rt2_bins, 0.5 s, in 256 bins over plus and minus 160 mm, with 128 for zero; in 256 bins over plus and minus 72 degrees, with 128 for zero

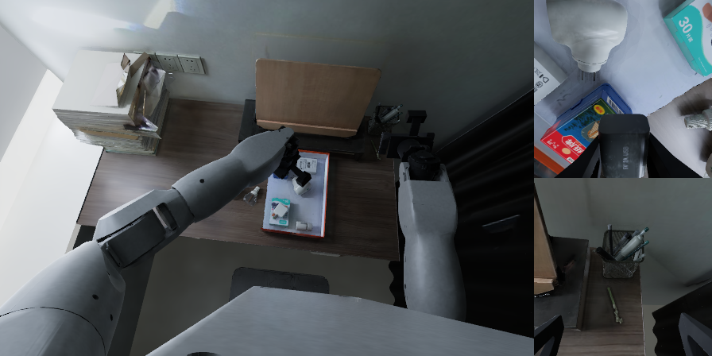R 595 -297 234, 79 -10 -61, -1 -99 15, 89. L 501 53 92, -1 0 -100, -79 62 1, 32. Base. Head 5 69. Camera 155 64 945, 35 4 -94, 10 -99 -1

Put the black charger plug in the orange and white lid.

0 128 128 128 128 128 128 2 160 47 118 126 126 91 255 128 128 128 128 128
